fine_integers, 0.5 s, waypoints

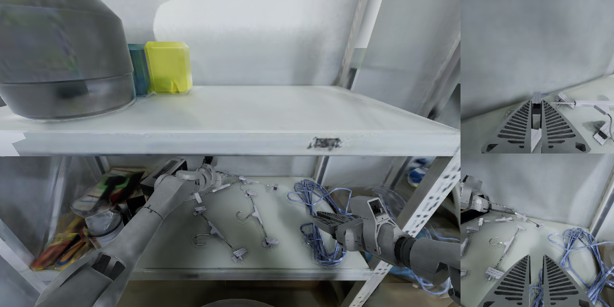R 454 -260 138, 81 29 -52, 34 -94 1, 24. L 771 55 77, 81 -33 -48, -38 -92 -1, 16. Base. Camera 34 23 617, 87 0 -50, 0 -100 0
45351,-25975,13839,-25634,-4506,-14461,2376,77122,5473,7657,25039,-5074,14837,1614,0,0,0

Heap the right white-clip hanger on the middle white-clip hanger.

45351,-25975,13839,-25701,-4419,-14396,2618,76831,15770,6015,27206,-86,15847,0,0,-8,2
